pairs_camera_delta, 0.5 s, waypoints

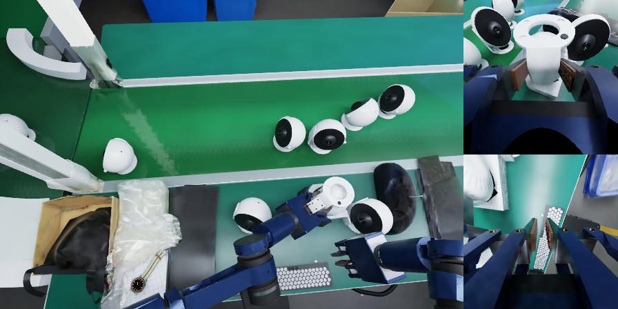R 270 261 585, -4 42 91, 29 87 -39, 13. L 256 136 665, 68 -9 73, 49 80 -35, 44. Camera 780, 1 -40 -92

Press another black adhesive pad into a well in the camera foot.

R: position x=-82 y=+61 z=+60 rotation rx=+0.6 ry=+0.2 rz=-0.4 grip=+1 | L: position x=+0 y=+0 z=+0 rotation rx=-0.1 ry=+0.0 rz=-0.1 grip=-5
